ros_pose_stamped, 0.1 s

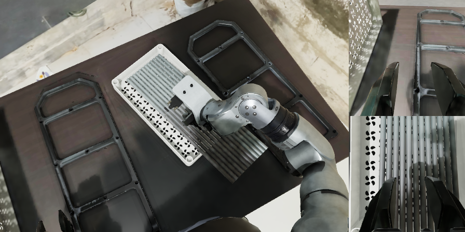R 326 -134 90, 50 10 -86, 27 -96 5, 30. L 240 228 118, 92 3 -39, 4 -100 0, 36. Camera 126 14 729, 31 -16 -94, -46 -89 0
right_pose: {position: {x: 0.3255, y: -0.1343, z: 0.0897}, orientation: {x: -0.954, y: -0.140, z: -0.265, w: 0.014}}
right_gripper: {position: 0.0296}
left_pose: {position: {x: 0.2402, y: 0.2282, z: 0.1176}, orientation: {x: -0.832, y: -0.015, z: -0.554, w: 0.011}}
left_gripper: {position: 0.0355}

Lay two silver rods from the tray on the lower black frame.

right_pose: {position: {x: 0.3256, y: -0.1149, z: 0.0857}, orientation: {x: -0.957, y: -0.136, z: -0.253, w: 0.028}}
right_gripper: {position: 0.0300}
left_pose: {position: {x: 0.2402, y: 0.2279, z: 0.1175}, orientation: {x: -0.832, y: -0.015, z: -0.555, w: 0.011}}
left_gripper: {position: 0.0357}
